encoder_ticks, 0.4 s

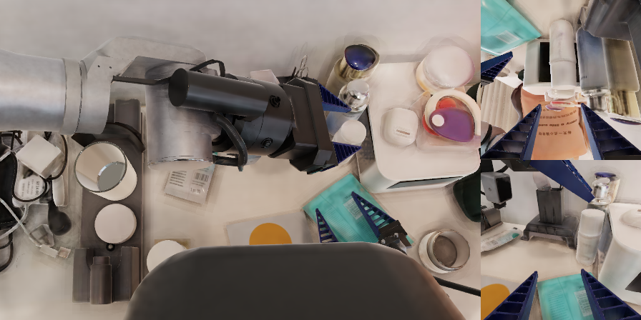R joints 124 -157 -40 -144 76 99 25, 249 -158 61, 90 38 -22, 39 -92 0, 61. L joints 68 174 78 -109 94 8 -99, 344 -165 144, 11 -75 -65, 99 14 0, 57. Camera 134 -5 741, 27 -1 -96, -3 -100 0
3455,267,1593,408,2907,3170,2334,61,2816,4026,2932,803,3112,2143,923,57

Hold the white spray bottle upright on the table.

3455,267,1593,408,2907,3170,2334,60,2879,4027,3001,780,2863,2217,688,50
